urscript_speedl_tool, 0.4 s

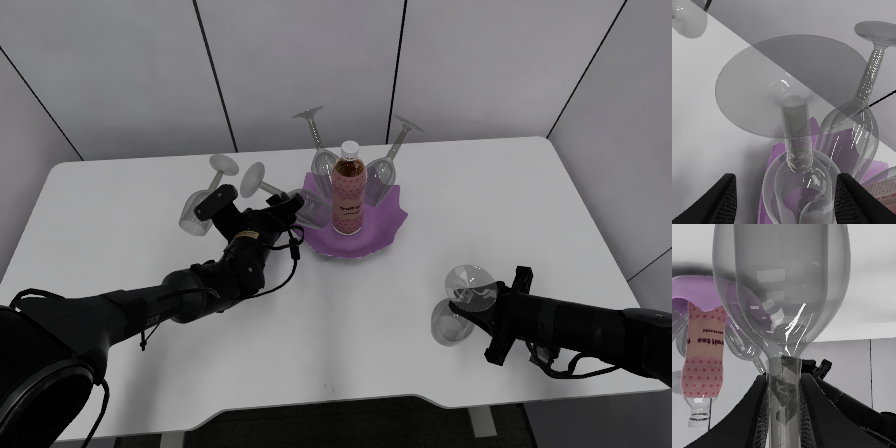R 183 549 243, -73 51 44, -50 3 -86, 14. L -111 567 429, 10 46 88, 77 -60 22, 50. Camera 702, 0 82 57, 100 0 0

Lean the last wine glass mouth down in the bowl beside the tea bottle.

speedl(in_tool([-0.190, -0.015, 0.143, -0.32, -0.05, -1.03]), a=5) # right
rq_move(255) # right
speedl(in_tool([0.017, -0.127, -0.004, 0.15, -0.41, 0.83]), a=5) # left
rq_move(66) # left
